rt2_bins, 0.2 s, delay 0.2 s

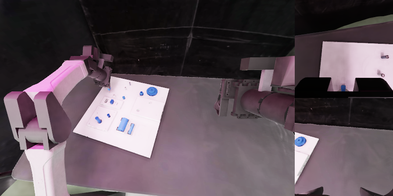R 330 -247 215, 73 1 -69, 1 -100 0, 74. L 552 248 43, 50 -12 -86, -23 -97 0, 6. Camera 117 -6 566, 57 5 -82, 4 -100 -3

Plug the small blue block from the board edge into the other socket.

0 128 128 128 128 128 128 0 115 129 129 127 130 126 255
